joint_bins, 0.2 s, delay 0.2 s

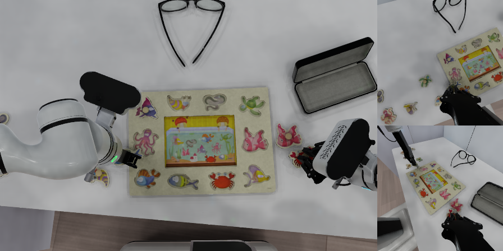R joints 2 89 -116 -100 -124 -56 145, 278 -196 44, 27 38 -88, 82 -57 1, 12. L joints -47 -90 147 94 126 70 -231, 275 163 46, 7 -3 -100, -38 -93 0, 12. Camera 151 2 852, 23 4 -97, 1 -100 -4

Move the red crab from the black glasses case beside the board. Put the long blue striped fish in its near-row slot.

127 132 128 133 127 130 123 0 116 105 131 120 133 134 142 0
